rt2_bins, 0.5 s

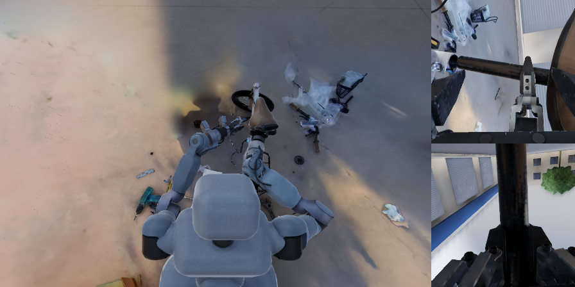R 628 -223 562, 97 -23 6, 23 97 4, 18. L 607 -139 548, 55 -81 -20, -3 -26 97, 86. Camera -134 27 1565, 51 0 -86, 0 -100 1

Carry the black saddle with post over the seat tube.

0 128 128 129 128 128 128 255 134 121 150 133 131 101 49
